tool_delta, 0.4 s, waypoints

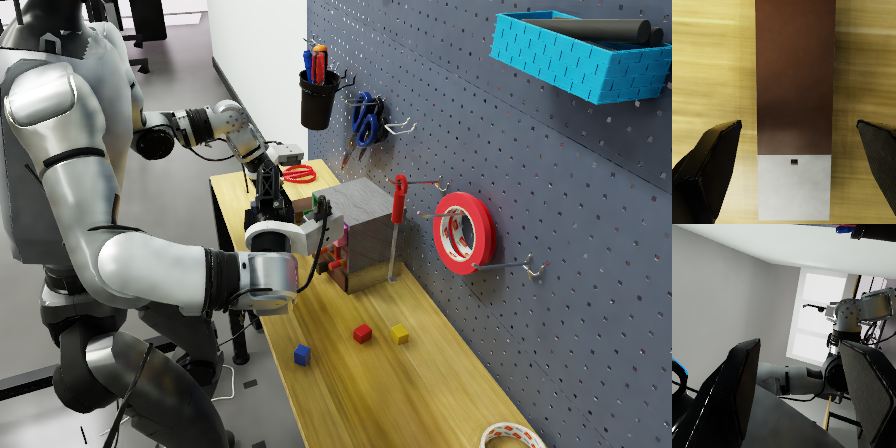R -86 335 625, -7 -35 93, 2 93 36, 47. L -111 559 945, 37 91 17, 42 0 -91, 72. Camera 605, 0 55 84, 100 0 0

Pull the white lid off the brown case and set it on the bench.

R500500500500500500501 L502499539500500500501
